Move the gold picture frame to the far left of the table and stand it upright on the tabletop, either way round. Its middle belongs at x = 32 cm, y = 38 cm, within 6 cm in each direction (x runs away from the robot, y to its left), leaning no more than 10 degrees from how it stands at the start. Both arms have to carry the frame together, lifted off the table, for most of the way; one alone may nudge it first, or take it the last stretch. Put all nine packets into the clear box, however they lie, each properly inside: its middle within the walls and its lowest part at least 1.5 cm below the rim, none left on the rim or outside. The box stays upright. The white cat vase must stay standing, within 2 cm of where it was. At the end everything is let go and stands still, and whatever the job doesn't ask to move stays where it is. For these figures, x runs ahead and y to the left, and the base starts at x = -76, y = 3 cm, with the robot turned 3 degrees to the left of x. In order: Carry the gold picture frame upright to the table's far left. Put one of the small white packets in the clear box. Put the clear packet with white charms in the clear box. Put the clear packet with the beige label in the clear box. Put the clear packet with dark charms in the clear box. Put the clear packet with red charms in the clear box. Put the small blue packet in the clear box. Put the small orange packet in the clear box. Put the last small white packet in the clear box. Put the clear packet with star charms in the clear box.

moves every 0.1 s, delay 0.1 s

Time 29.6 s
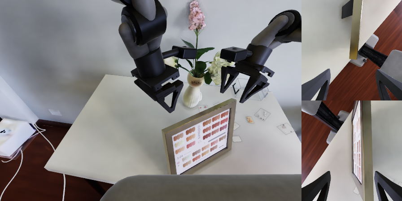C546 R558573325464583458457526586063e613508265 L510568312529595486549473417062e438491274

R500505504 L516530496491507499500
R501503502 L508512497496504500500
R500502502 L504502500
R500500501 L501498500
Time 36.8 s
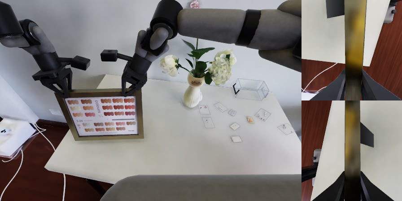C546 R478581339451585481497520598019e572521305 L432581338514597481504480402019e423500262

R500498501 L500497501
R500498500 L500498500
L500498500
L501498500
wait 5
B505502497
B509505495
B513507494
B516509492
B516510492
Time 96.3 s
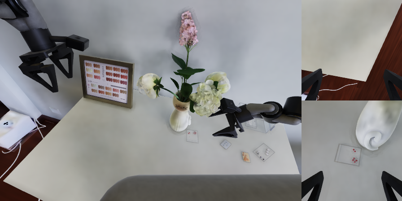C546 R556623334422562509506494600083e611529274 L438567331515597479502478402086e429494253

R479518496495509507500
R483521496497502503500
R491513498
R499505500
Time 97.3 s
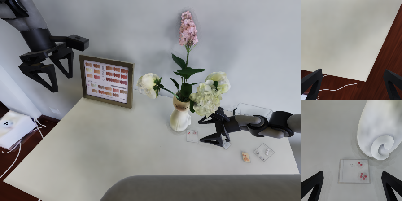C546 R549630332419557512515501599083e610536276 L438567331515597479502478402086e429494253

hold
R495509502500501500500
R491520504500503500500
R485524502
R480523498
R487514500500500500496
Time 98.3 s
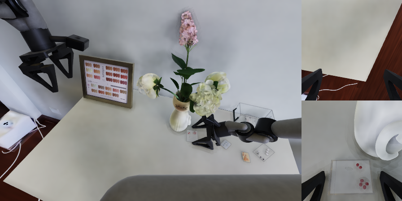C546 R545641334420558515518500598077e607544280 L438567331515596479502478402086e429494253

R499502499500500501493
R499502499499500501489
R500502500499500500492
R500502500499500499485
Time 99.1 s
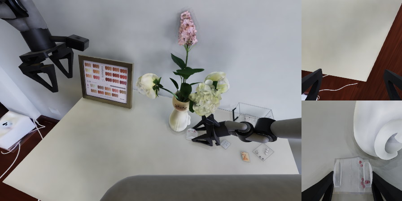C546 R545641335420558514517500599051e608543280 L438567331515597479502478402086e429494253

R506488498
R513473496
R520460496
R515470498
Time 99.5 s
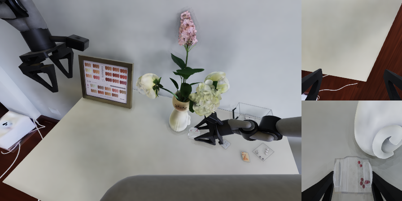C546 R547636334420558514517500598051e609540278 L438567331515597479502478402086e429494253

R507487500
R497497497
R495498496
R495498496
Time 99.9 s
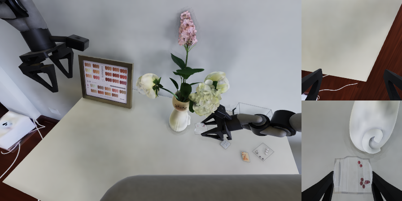C546 R552630335421559515518499598051e611535275 L438567331515597479502478402086e429494253

R497498497
R498498499
R499498499
hold
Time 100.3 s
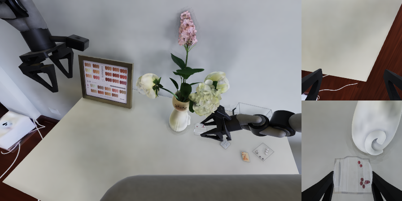C546 R551630334420559515518500598051e611535275 L438567331515597479502478402086e429494253

hold
hold
hold
R508497501503496497500
R515496503505491493500
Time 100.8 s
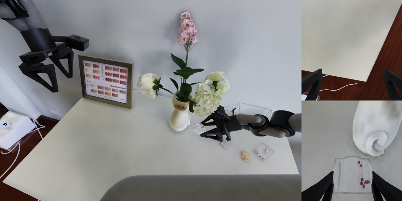C546 R551630334420559514517500599051e611534275 L438567331515597479502478402086e429494253

R526493506508483486500
R535490511511478482500
R539487513513476481500
R540486514513475481500
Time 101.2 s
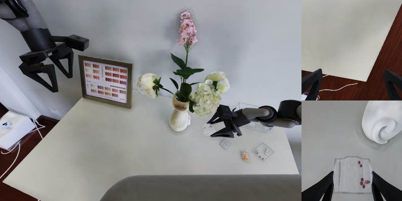C546 R561629334431572501491489599051e610530276 L438567331515597479502478402086e429494253

R541485514512474480500
R543484517513475480500
R544481519513475480500
R546480520512474480500
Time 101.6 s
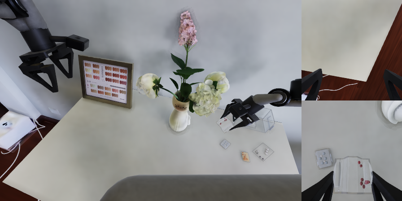C546 R581624339458590493447482583051e608524278 L438567331515597479502478402086e429494253

R549477522512474480500
R550476524513475480500
R550475525513476481500
R549475525512476482500
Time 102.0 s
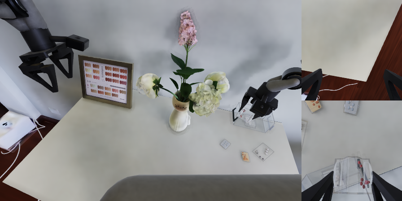C546 R599617345485599496420490559051e606521280 L438567331515597479502478402086e429494253

R539484521510480486500
R529495516508485489500
R513512508504492495500
R502524503
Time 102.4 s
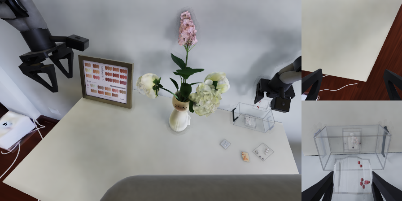C546 R616613353506600508406503534051e605521282 L438567331515597479502478402086e429494253

R496535502
R498539502
R499533502
R499526501
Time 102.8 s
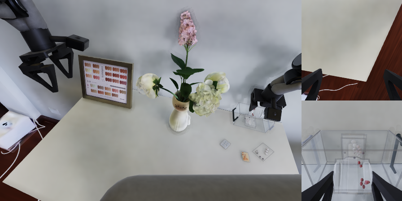C546 R615626353504600507406502534051e604527285 L438567331515597479502478402086e429494253

R499512503501500501521
R499501504501500501521
R500496504502500500512
R500496504e504500497
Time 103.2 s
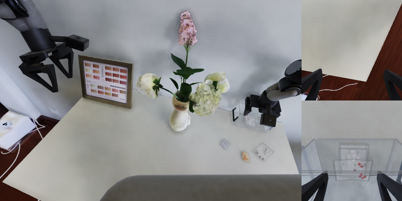C546 R614632352504600507406502534071e604531286 L438567331515597479502478402086e429494253

R499496504
R502497502
R504499498
R503498499
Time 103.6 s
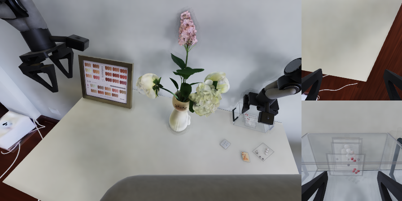C546 R613631354503600509406500534071e604531286 L438567331515597479502478402086e429494253

R501498500
R500498501
hold
hold
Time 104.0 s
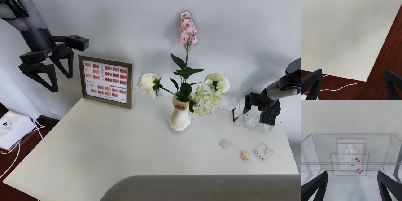C546 R614631354504600509406500534071e604530285 L438567331515597479502478402086e429494253

hold
R498487500
R497475500
R492457497500503501500
R489446493500505501500
R474468479499511501494
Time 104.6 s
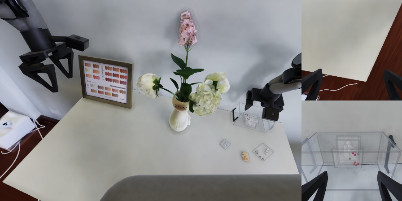C546 R611621352503600507407501536071e606525282 L438567331515597479502478402086e429494253

R462493469499517501494
R453513458497519502492
R453513460497519502500
R455509465498519502493
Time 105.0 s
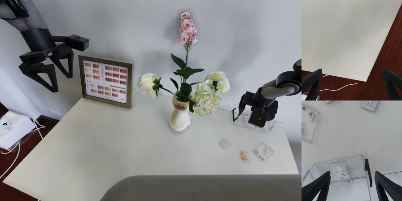C546 R592621336502600503419500558061e609516271 L438567331515597479502478402086e429494253

R458509466498519502495
R467516471498514502495
R475519478498510501500
R489520491500506500500
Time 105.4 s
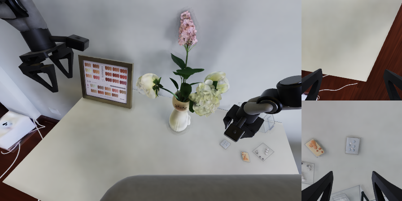C546 R580626326502600501433501574054e610515268 L438567331515597479502478402086e429494253

R493522494
R496513499
R500505501
R501500502
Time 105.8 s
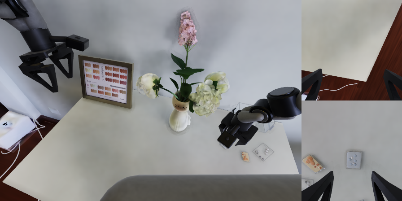C546 R577632323501600499434501575054e610518270 L438567331515597479502478402086e429494253

R501499503
R501499503
R501499503
hold
hold
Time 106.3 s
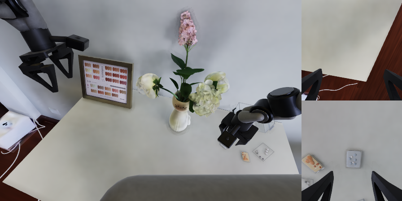C546 R577632324501600499434501575054e610519270 L438567331515597479502478402086e429494253

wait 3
R500510501500503500500
R499520503500506500500
R498524500499505501500
R496522497
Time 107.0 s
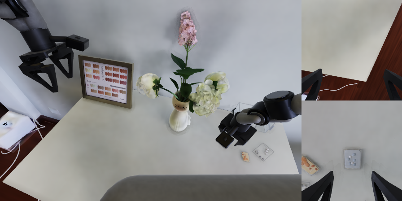C546 R578638325502600500438501578054e610521273 L438567331515597479502478402086e429494253

R497513500500500501494
R498508501500500500494
R498504502500500500493
R499503502
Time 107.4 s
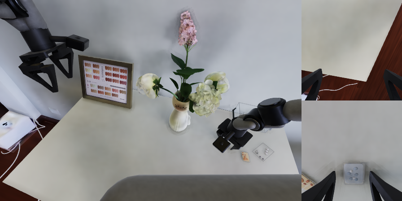C546 R578642324501600499438501579047e609525275 L438567331515597479502478402086e429494253

R499502501500500501491
R499502500500500501493
R500502499500500500489
R501502499499500500493
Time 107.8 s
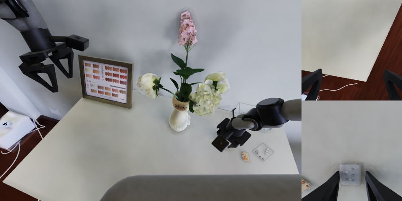C546 R577643325500600500438500578035e609525275 L438567331515597479502478402086e429494253

R501501499499500500483
R501501498499500500486
R501494497499501500488
R501487498499501500489
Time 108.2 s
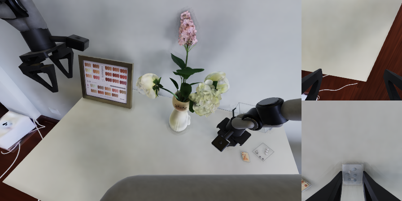C546 R577643326500600501438500578028e609524275 L438567331515597479502478402086e429494253

R500472499500500500490
R501460500500500500490
R500471499
R501488499
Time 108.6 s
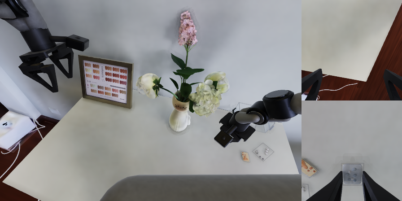C546 R577633326500600502438499578028e610520272 L438567331515597479502478402086e429494253

R500499496
R498499496
R498499496
R498499496
R498499497
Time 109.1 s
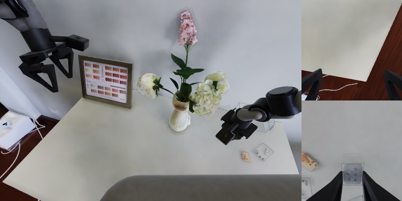C546 R577631327501600502438499578028e610519271 L438567331515597479502478402086e429494253

R499499498
hold
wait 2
R509494505500497499490
R518490510500494499490
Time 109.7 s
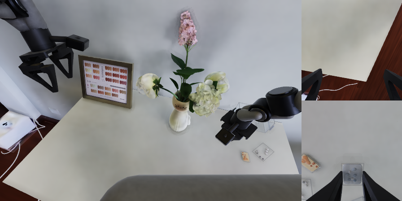C546 R576632325499600499436500577028e610518270 L438567331515597479502478402086e429494253

R537482521502490498490
R548474531505487497490
R553471536505484497490
R551473537504482498490
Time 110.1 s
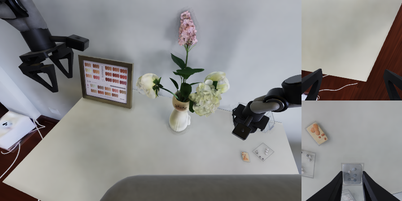C546 R590626331501600500425501566028e610517270 L438567331515596479502478402086e429494253

R547477543505481498490
R539481545504480498490
R527492537502482499490
R519499531502485500490
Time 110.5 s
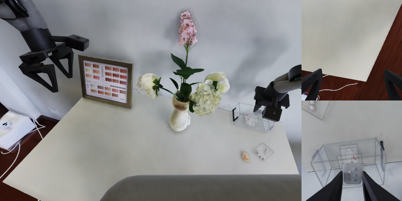C546 R611616348505600506410502544028e608519276 L438567331515597479502478402086e429494253

R508514517501491501490
R500524507500497501490
R497534501
R498537502
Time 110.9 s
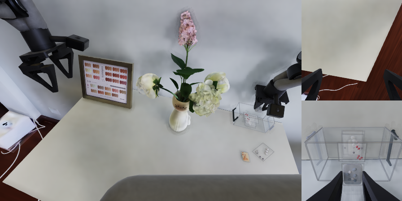C546 R615622353504600507406502534028e605526284 L438567331515596479502478402086e429494253

R498530503
R497524503
R498511505502500501514
R498501505502500501513
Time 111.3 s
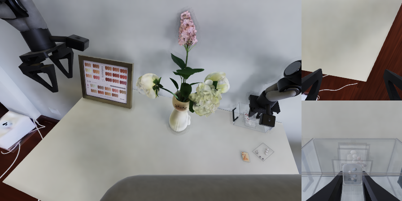C546 R614634353504600506406502534028e604533287 L438567331515596479502478402086e429494253

R499497504502500500510
R500497504
R499496505
R500496504
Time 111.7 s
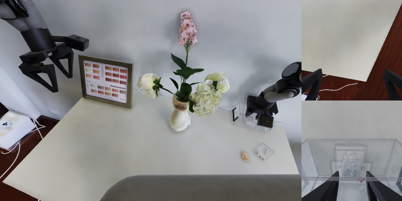C546 R614634353504600507406501534038e604533287 L438567331515596479502478402086e429494253

R499497503
R500498502
hold
hold
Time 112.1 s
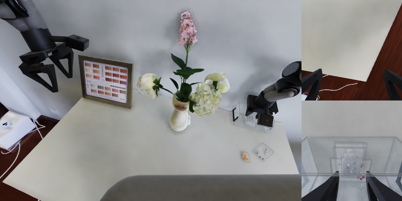C546 R614634354504600508406501534038e604532286 L438567331515596479502478402086e429494253

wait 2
R500485500
R500471500
R499452496500499500500
R500442490
R490464468498497499505
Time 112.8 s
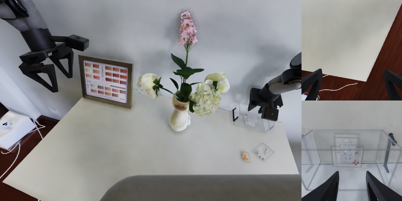C546 R611619353502600509405499533038e606524281 L438567331515596479502478402086e429494253

R481490450497496499505
R475513436494495500506
R476515438495496500500
R478510445498496500506
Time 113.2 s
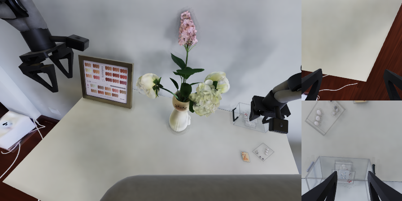C546 R602619334501600504403500526044e610516270 L438567331515596479502478402086e429494253

R477510446498496500505
R483516455497497499500
R488519465498497499500
R497521483
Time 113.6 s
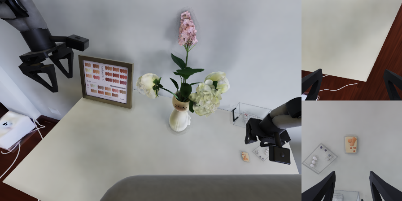C546 R593625314499600501402499521048e613513260 L438567331515596479502478402086e429494253

R498522492
R501515497
R499506497
R500501498
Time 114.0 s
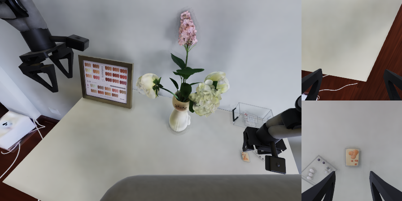C546 R592631311500600501402500521048e613516262 L438567331515596479502478402086e429494253

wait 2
R500510500499502500500
R498520500499503500500
R497524500
R496521499
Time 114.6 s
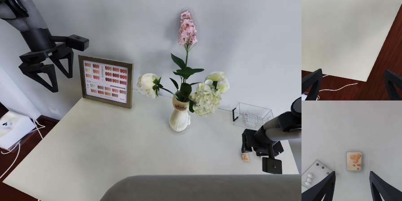C546 R593638311501600500403501523048e613518264 L438567331515597479502478402086e429494253

R499514500500500500496
R499509500
R499505501500500500494
R500503501
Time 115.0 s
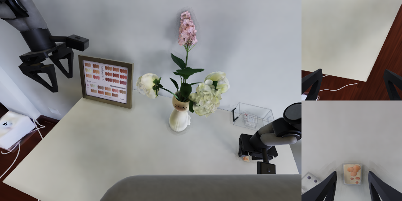C546 R592642311501600499403501523044e613522267 L438567331515597479502478402086e429494253

R500502501500500500491
R501502501500500500493
R502502501500501499489
R504502500500501499493
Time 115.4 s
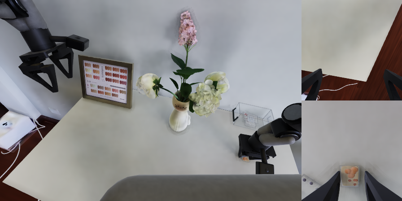C546 R591643311499600500403499522032e613522267 L438567331515597479502478402086e429494253

R503500500500501499482
R503499501501501499486
R503492501500501499489
R502486501500500499490
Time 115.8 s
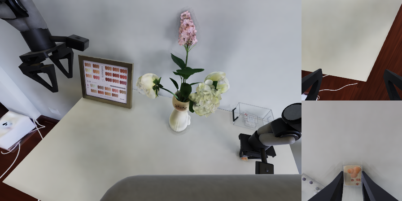C546 R591642311499600500403499523025e613521267 L438567331515597479502478402086e429494253

R501472500500500499490
R501461499500500500490
R502472500
R504488501
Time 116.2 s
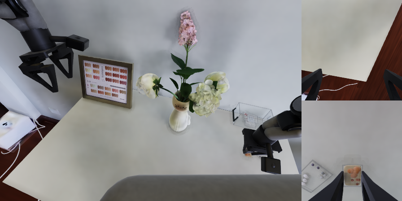C546 R591633312499600501402499522025e613517263 L438567331515596479502478402086e429494253

R502499498
R500499498
R500499498
R501499498
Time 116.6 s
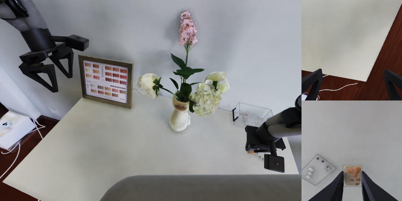C546 R592631312500600501403500522025e613515262 L438567331515596479502478402086e429494253

hold
hold
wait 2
R505494511501502499490
R511490523502503499490
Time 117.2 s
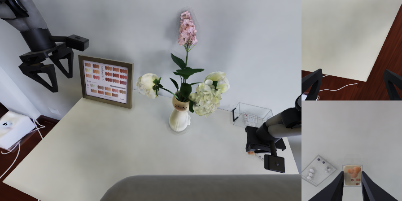C546 R592631312500600500403500523025e613515262 L438567331515596479502478402086e429494253

R523482544504505498490
R529477555505505499490
R530475561505504499490
R528476560503504500490
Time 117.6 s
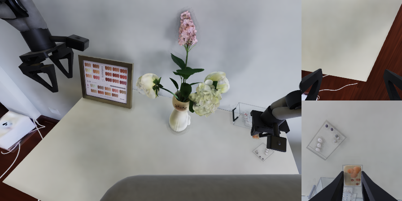C546 R602624328503600504404502529024e612516267 L438567331515596479502478402086e429494253

R524478557503503500490
R521481553503502501490
R513498536
R508513523501501500490
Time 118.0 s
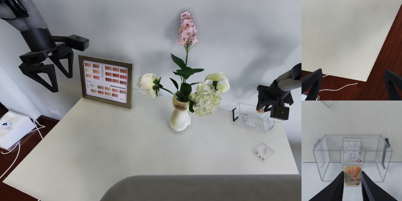C546 R615614353504599510406501535024e607522279 L438567331515596479502478402086e429494253

R499531506
R497538501
R499533501
R500527502
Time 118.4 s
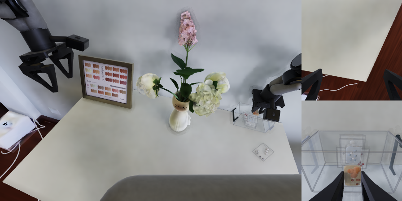C546 R614627353505600507406502534024e605528285 L438567331515596479502478402086e429494253

R500513504501500501514
R499502504501500501514
R500498503501500501511
R501496503
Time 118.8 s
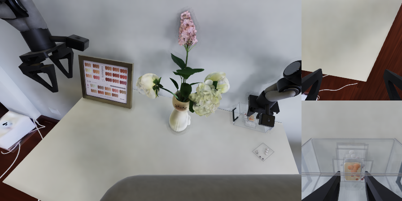C546 R614633353504600507406501534035e604532286 L438567331515596479502478402086e429494253

R501496503
R501497503
R501497502
R500498502
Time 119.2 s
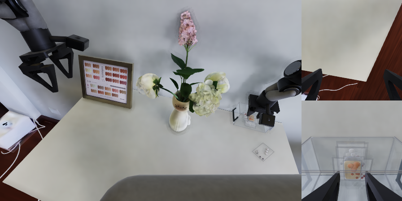C546 R614633353504600508406501534036e604532286 L438567331515596479502478402086e429494253

hold
hold
hold
hold
